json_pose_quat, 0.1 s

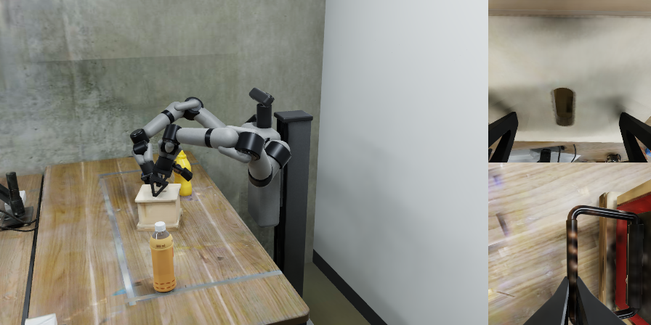R 451 -51 66, -32 27 -91, 29 94 17, 6. L 475 76 139, 31 -10 -95, 28 96 -1, 89. Base. Camera 658 1714 832, -28 -90 -34, -95 30 0
{"right": {"position": [0.451, -0.051, 0.066], "rotation": [0.179, -0.127, -0.969, -0.114], "gripper": 0.006}, "left": {"position": [0.475, 0.076, 0.139], "rotation": [0.163, 0.138, 0.977, -0.027], "gripper": 0.089}, "base": [0.000, 0.000, 0.000]}

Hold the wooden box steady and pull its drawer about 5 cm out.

{"right": {"position": [0.449, -0.055, 0.066], "gripper": 0.000}, "left": {"position": [0.472, 0.078, 0.132], "rotation": [0.150, 0.137, 0.979, -0.024]}}
